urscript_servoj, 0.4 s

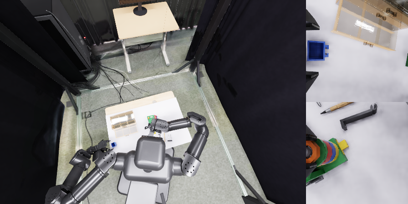R joints -83 -29 110 -131 17 28 76, 287 -21 123, 9 -2 -100, 22 97 0, 35. L joints -76 143 -129 -133 17 -5 -42, 97 366 89, 33 -51 -80, -84 -54 0, 71. Camera 66 -6 1294, 38 2 -92, 8 -100 2
servoj([-1.4520, -0.5140, 1.9184, -2.2811, 0.3027, 0.4835, 1.3296]) # right
rq_move(169) # right
servoj([-1.3285, 2.4951, -2.2503, -2.3192, 0.3015, -0.0882, -0.7380]) # left
rq_move(83) # left

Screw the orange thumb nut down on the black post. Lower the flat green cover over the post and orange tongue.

servoj([-1.4714, -0.5020, 1.9358, -2.2843, 0.2688, 0.5178, 1.3049]) # right
rq_move(255) # right
